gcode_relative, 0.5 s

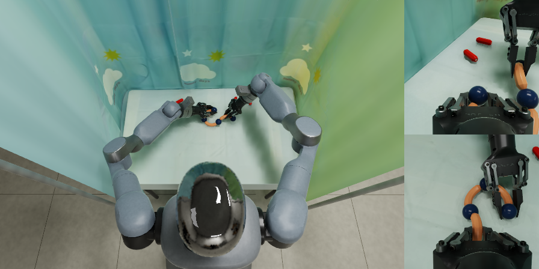R 588 -96 42, -14 51 -85, 97 25 -1, 18. L 645 -38 15, 33 -75 -57, -92 -40 0, 34. Camera -33 7 1215, 40 2 -92, 1 -100 -2

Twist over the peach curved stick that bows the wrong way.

T1 G91 G1 X-5.8 Y-0.7 Z2.9 A3.8 B-14.9 C-0.7 S0.0
T2 G91 G1 X0.0 Y0.0 Z0.0 A0.0 B0.0 C0.0 S0.0
